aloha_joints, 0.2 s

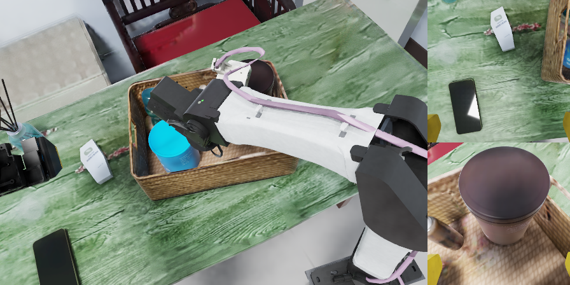R joints 39 100 78 -52 48 68, 364 -93 176, 62 -46 -64, -60 -80 -1, 94. L joints 14 78 97 -83 6 10, 276 280 303, 43 0 -90, 3 -100 1, 94. Camera -6 -1 710, 49 -4 -87, -28 -95 -11
[0.239, 1.361, 1.685, -1.454, 0.102, 0.183, 1.00, 0.683, 1.745, 1.370, -0.902, 0.842, 1.192, 1.00]

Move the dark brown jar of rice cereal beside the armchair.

[0.239, 1.361, 1.685, -1.454, 0.102, 0.183, 1.00, 0.591, 1.785, 1.282, -0.648, 0.800, 1.044, 1.00]
